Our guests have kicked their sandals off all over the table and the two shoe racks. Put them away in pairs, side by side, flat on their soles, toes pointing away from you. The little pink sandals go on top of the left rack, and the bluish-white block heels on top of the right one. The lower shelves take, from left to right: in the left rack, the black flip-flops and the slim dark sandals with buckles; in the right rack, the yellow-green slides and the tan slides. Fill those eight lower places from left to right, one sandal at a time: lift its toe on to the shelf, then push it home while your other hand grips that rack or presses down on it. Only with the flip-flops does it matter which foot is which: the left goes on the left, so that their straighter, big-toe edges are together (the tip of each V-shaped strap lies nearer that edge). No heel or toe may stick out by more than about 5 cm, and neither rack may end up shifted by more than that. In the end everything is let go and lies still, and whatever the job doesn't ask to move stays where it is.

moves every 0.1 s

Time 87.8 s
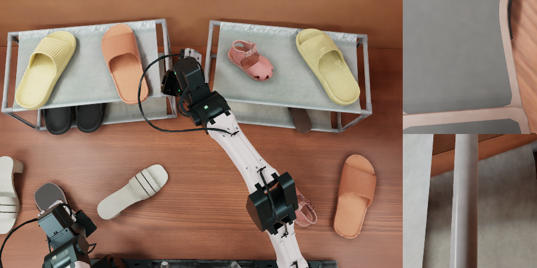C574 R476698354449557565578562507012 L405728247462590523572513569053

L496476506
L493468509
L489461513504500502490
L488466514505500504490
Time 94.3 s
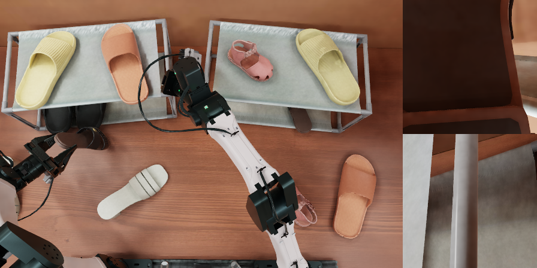C574 R476698354449557565578562507012 L408700304563528572425495567052

L514500496501502489490
L512499497501502491490
L509498499501502493490
L505498500501501496490
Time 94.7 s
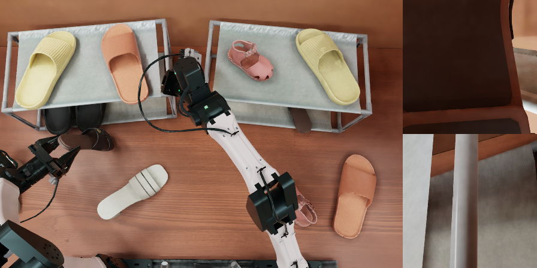C574 R476698354449557565578562507012 L410700303566524572426500568052

L502499500
hold
hold
hold
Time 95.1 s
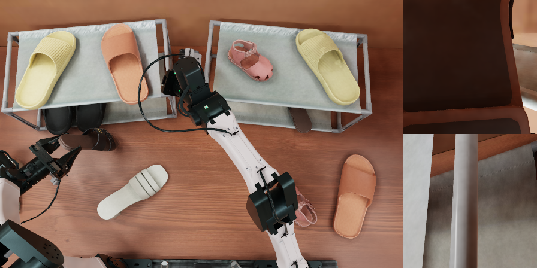C574 R476698354449557565578562507012 L411700303566522572426501568052

hold
hold
hold
L499505499500500500506
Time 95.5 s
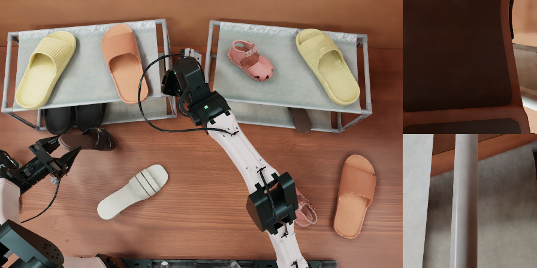C574 R476698354449557565578562507012 L411700303566522572426501568052

L498509497499500501500
L493512492498500502500
L489513487498499504500
L483516485497498507500
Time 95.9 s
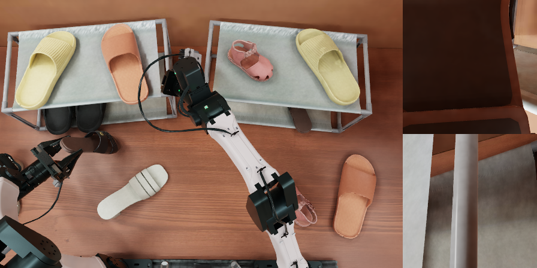C574 R476698354449557565578562507012 L411702301568520571427505568052

L479521483495497511500
L478525482492497514500
L478529481490497517500
L478534479487497519500
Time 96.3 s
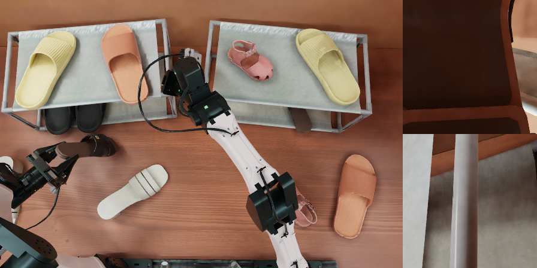C574 R476698354449557565578562507012 L408704297565521573425507565053

L479539476484497520500
L480543473482497523500
L481545472480497525500
L483549472477498527500
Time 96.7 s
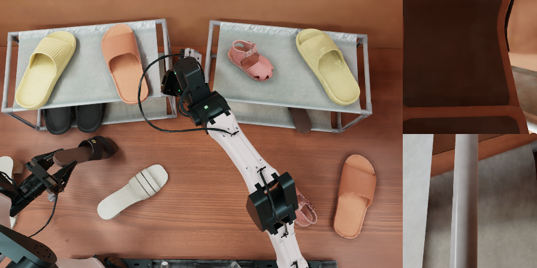C574 R476698354449557565578562507012 L405707293560528575421507561053

L482552472475498527500
L483557471472498528500
L483562470469497528500
L484566470466497529500
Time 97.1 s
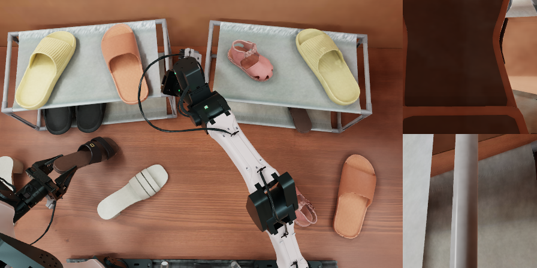C574 R476698354449557565578562507012 L404711289553539575418504557053

L484570468463496529500
L486570467461495527500
L489562468462494524506
L490545474470495519500
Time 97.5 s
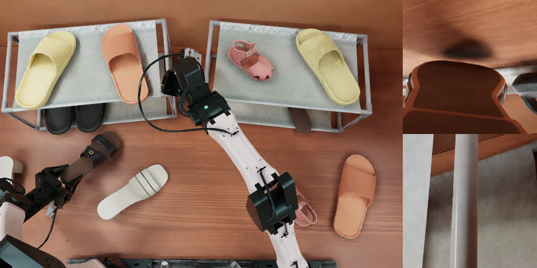C574 R476698354449557565578562507012 L404725285542564564415501553054

L491537477473495517500
L491530480476495516500
L491525482479495515500
L491520484482494513500
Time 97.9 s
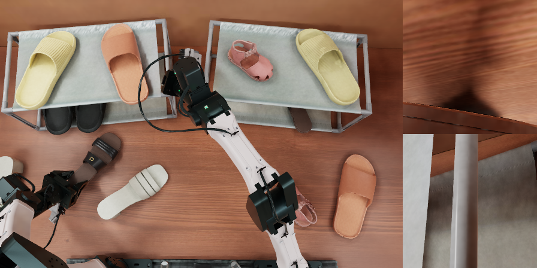C574 R476698354449557565578562507012 L404733281534578553414503551054

L491517486484495512500
L490514487486495512500
L490511488488496511500
L490510489489495511500
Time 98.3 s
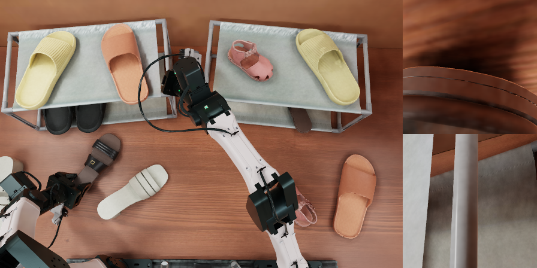C574 R476698354449557565578562507012 L405737280529584546413504549053

L490510489489495511500
L490508490489496511500
L489505490491497510500
L488503491493497509500
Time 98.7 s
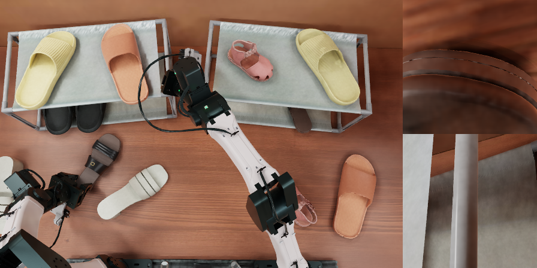C574 R476698354449557565578562507012 L406739280526587543412504547053

L489502492494498508500
L489502492494498508500
L489502492494498508500
L489502492495498507500
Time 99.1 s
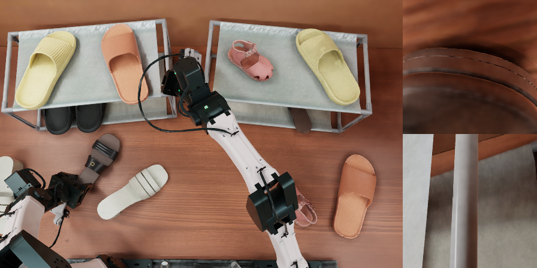C574 R476698354449557565578562507012 L405738280524588542412502547053

L489503492495498507500
L492503493496499505500
L494504494496499504500
L495504495497499503500
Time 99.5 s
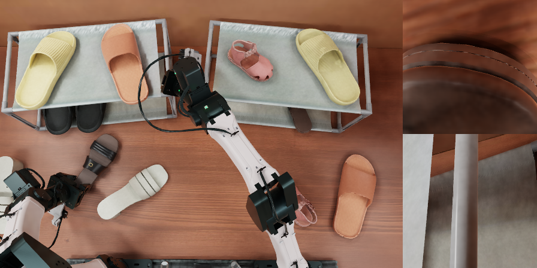C574 R476698354449557565578562507012 L404738279521589541411500546052

L496504496497500502500
L498505496497500501506
L498505496
L499505496498500501506
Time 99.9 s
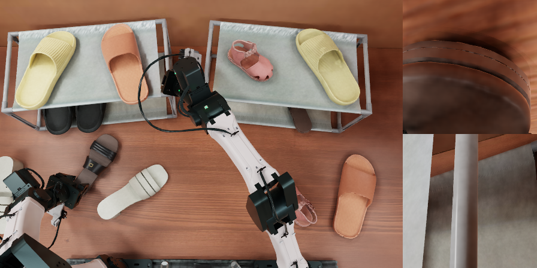C574 R476698354449557565578562507012 L403738279520589541411499545049

L499505496
L500505496498500500506
L500505496
L500504496498500500506
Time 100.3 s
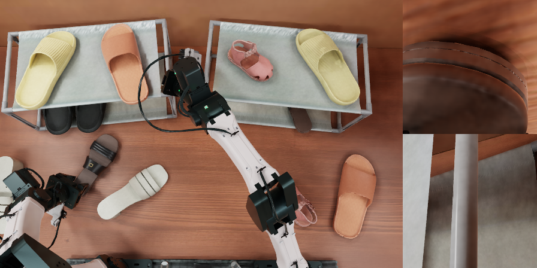C574 R476698354449557565578562507012 L403738279519589540411499545046

L500504496
L500504497498501500506
L500504497
L500504497
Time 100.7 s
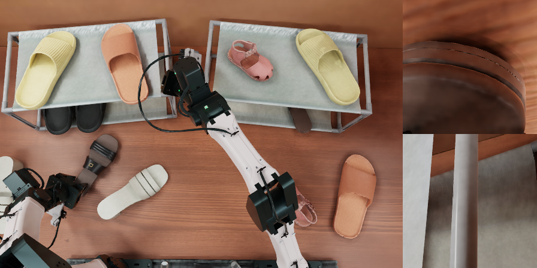C574 R476698354449557565578562507012 L403738279519589540411498545044

L500504497499500500506
L500504497
L501504496
L501504496498500499506
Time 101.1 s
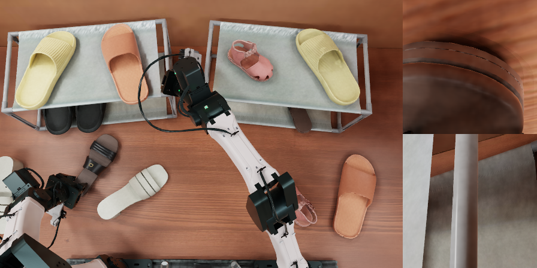C574 R476698354449557565578562507012 L403738279519590540411498545043

L501504496
L501504496498500499528
L501504497499500499529
L506505495498501497515
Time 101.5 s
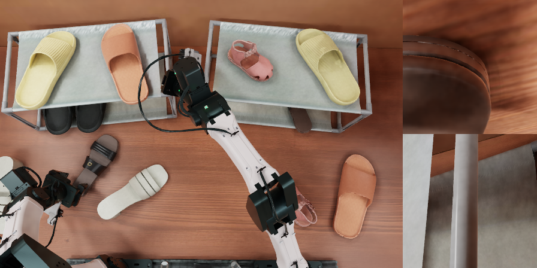C574 R476698354449557565578562507012 L400737280514590541411494544069

L511506494498501495500
L511506494499501495500
L511506495499501495500
L510498494499501495500
L509490492499501495500
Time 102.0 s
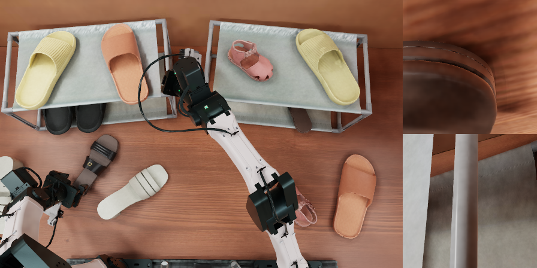C574 R476698354449557565578562507012 L401738278516591538410497544070

L506471489500503497500
L499453493504505500500
L489450510516511508500
L484459522523517514500
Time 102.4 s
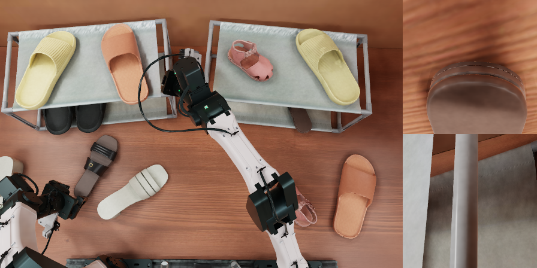C574 R476698354449557565578562507012 L403732269519594529413502549070

L490472521522521514500
L495478518521523514500
L498480515521524513509
L498480514521524513509
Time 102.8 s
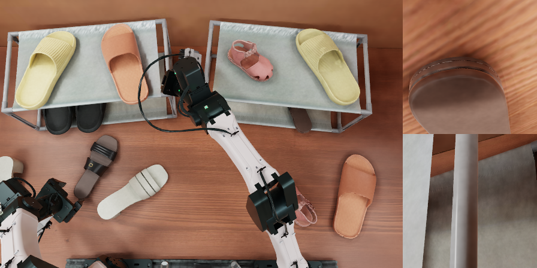C574 R476698354449557565578562507012 L401731269513593535427485566076

L498480515522525513505
L499479515522525513500
L500479515522526514500
L499479516522526514500
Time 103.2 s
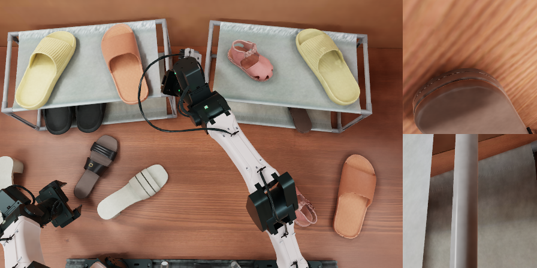C574 R476698354449557565578562507012 L400732267510591541446471579079

L499478516522526514500
L499478516522527514500
L499478516523527514500
L499478516523527515500
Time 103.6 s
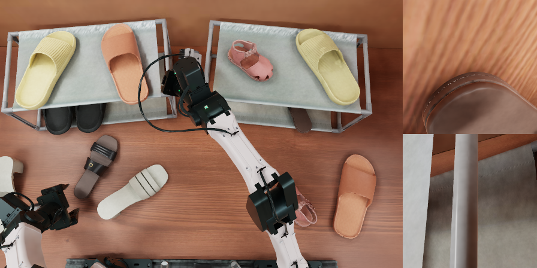C574 R476698354449557565578562507012 L399733266510588546470458586079

L500477516523527515500
L499476516523527516500
L498476516524527516500
L498476516524527517500
